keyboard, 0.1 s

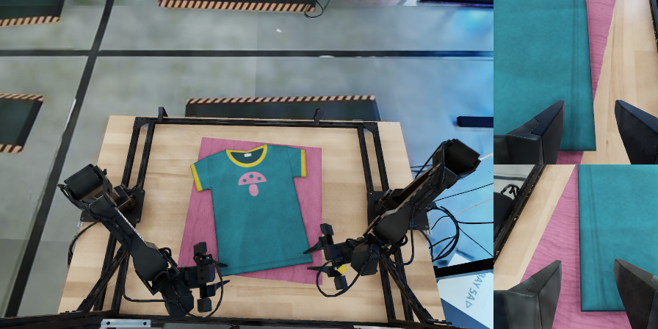R 189 898 112, -80 59 -11, -15 -1 99, 37. L -60 901 75, 80 58 13, 14 3 -99, 36. Camera 1034, 0 90 43, 100 0 0

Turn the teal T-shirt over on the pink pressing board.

R> f2 w1 x1 L> f2 x1
